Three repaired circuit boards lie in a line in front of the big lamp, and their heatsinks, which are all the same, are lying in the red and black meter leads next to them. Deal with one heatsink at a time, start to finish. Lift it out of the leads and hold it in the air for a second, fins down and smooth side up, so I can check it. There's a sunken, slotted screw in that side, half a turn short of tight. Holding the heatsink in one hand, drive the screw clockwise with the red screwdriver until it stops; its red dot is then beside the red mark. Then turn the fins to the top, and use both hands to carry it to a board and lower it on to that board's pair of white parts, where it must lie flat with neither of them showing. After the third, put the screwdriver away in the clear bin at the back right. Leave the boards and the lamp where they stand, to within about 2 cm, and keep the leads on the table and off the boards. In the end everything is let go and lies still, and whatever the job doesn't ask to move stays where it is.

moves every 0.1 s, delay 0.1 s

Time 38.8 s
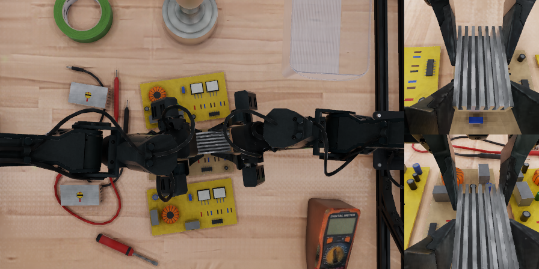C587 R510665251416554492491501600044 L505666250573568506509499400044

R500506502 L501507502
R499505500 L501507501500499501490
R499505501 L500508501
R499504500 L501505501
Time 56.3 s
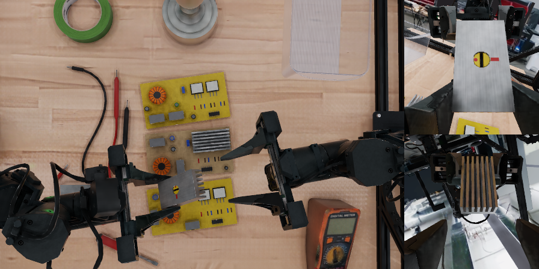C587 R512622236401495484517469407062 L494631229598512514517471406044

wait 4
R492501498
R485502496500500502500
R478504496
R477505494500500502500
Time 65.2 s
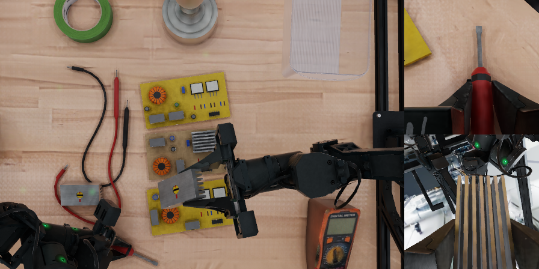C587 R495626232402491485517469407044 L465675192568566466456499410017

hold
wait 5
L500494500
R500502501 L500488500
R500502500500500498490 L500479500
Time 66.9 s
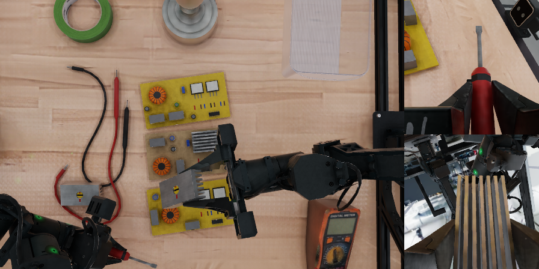C587 R495627231401497485515468406044 L465661194563563455469466411017

R501503499500499496490 L500493504483494508490
R500503499501499496490 L500494503483494508490
R500504498501499495490 L500494503483494508490
R501504498500500495490 L500494504482494507490
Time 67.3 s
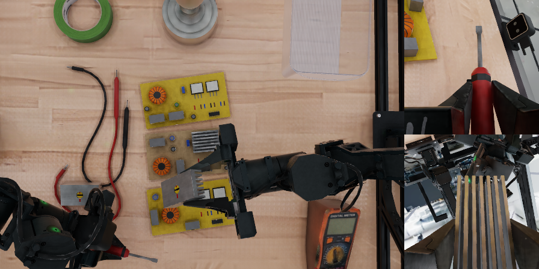C587 R496629231401503484514468406044 L465659196561558446482444419017

R501504498500500495490 L500495504482494508490
R500504498500499495490 L500494503483494508490
R500503498500499495490 L500495504483494508490
R500503498500499495490 L500495504483494508490
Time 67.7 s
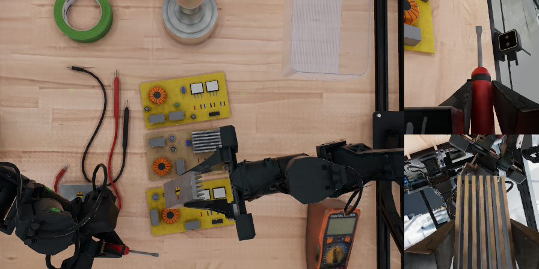C587 R496630231402509484513467406044 L465657197560551438497425434017

R501504499500500495490 L500494504482495507490
R501504498500500496490 L500494504483495507490
R501504498501500495490 L500494504483494508490
R500503499501500496490 L500488510483494508490
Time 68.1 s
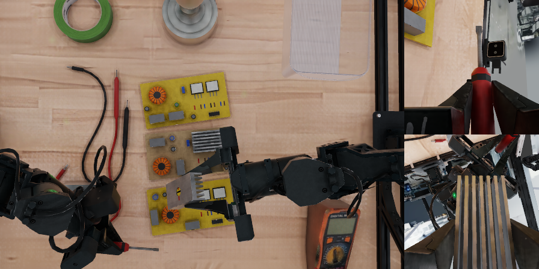C587 R496632230403515483511467406044 L466655199561542433511412454017

R500503499500499496490 L500483516483494508490
R500502499500499496490 L500478521484495507490
R500502499500500497490 L501474525485495506490
R501503499 L501478521489496505490
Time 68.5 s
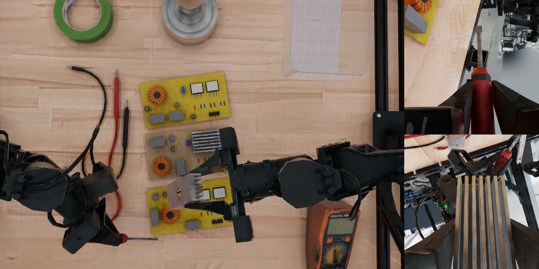C587 R496633230404520483510467406044 L466647207563533429523405477017

R501501500500500498490 L501478521490496505490
R501502499 L500475523489497505490
R501501499 L500475523489497505490
R500501499500500498490 L501475522489497505490
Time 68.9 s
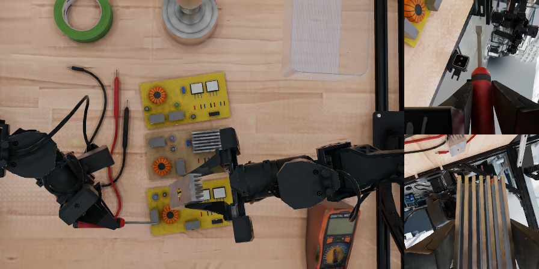C587 R497633229404521482510467406044 L467638216564527428531405493017

L501474524488496505490
R500501500 L501476522489496504490
R501500499500500499490 L501478520489496505490
L502480519490497504490
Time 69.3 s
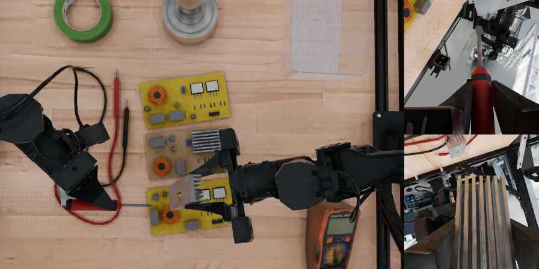C587 R497634229404523482509467406044 L468629225567520429537408509017

L502482517491497504490
R500500500500500499490 L501486513493498503490
L505490510493497503490
L507493507493497503490
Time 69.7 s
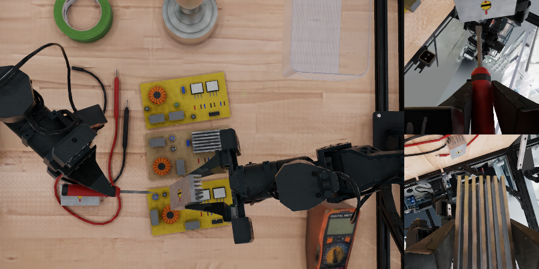C587 R497634229404524483509467406044 L469623231569516429542412521017

L507495505493498503490
L506497505494498502490
L504498504496499501490
L504499502497499501490
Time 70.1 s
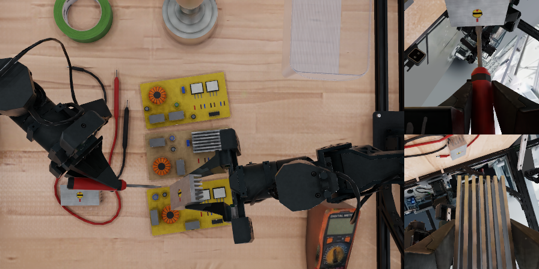C587 R497634229405524483509467406044 L472622233571512430544415530017

L504501501497499501490
L505501500497499502490
L505501499497499501490
L504501500
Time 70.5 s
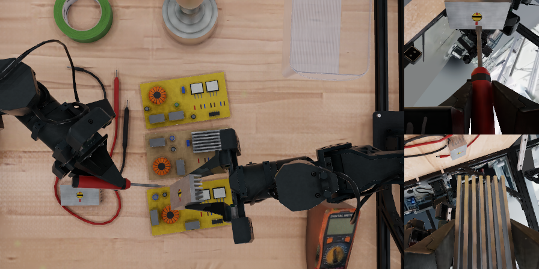C587 R497634229405524483509467406044 L473623233571511431545417533017

hold
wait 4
L502500498
L504502496
L508503495501500501490
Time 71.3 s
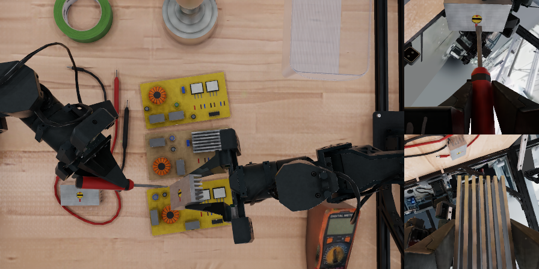C587 R497634229405524483509467406044 L474623232571510431545417534017

L509503496
L507502496
L505502498501501500490
L504502499
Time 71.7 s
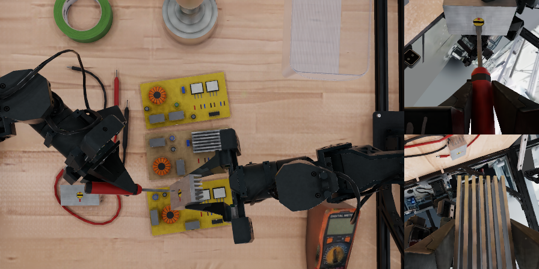C587 R497634229405524483509467406044 L477624230571512431546417533017

L504503499
L505502499
L504502500
L503502500
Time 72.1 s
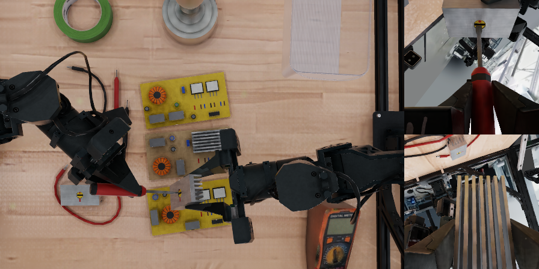C587 R497634229405524483509467406044 L479625230570512430546417532017

L504501501
L503501500
hold
hold
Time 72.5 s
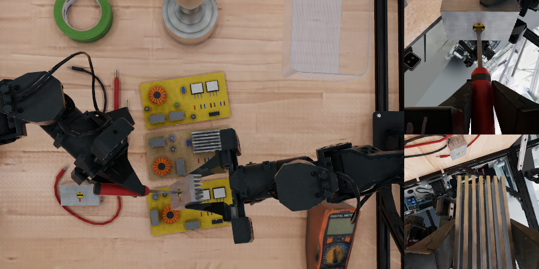C587 R497634229405524483509467406044 L480625230570512430546417532017

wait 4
L500500501504502499490
L500500500509504499490
L500500501515506498490
L499501500517508499490
